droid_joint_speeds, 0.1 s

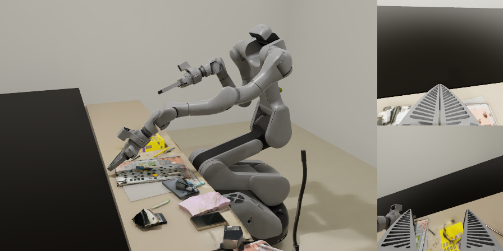R joints -90 0 19 -168 78 -72 -55, 472 -218 315, 94 3 -35, -9 -94 -32, 119. L joints 19 2 33 -40 -38 39 12, 813 63 39, 70 -15 -70, -16 -99 5, 0. Camera 1010 1687 836, -32 -88 -34, -94 34 0

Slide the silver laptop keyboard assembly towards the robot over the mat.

[0.00, 0.00, 0.00, 0.00, 0.00, 0.00, 0.00, 0.01, 0.04, 0.00, 0.02, 0.04, 0.02, -0.07, -0.02, 1.00]
